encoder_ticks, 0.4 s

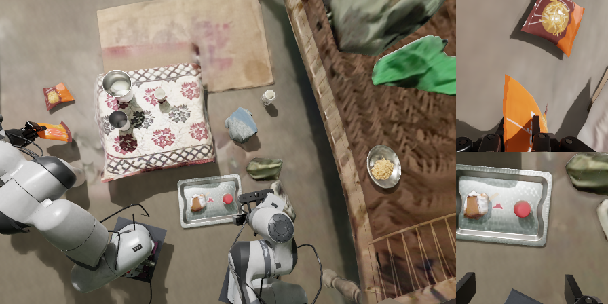R joints 17 -49 9 -161 8 112 -7, 259 -138 381, 0 0 -100, 46 -89 0, 88. L joints 46 43 24 -102 -65 121 44, 348 809 128, 53 -23 -82, 75 -32 58, 24. Camera 289 115 1386, 17 -10 -98, 28 -95 15
2246,1491,2154,222,2134,3317,1964,88,2575,2535,2322,882,1309,3419,2544,24

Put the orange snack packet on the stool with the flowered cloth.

2246,1491,2154,222,2134,3317,1964,88,2573,2529,2324,875,1310,3417,2546,0
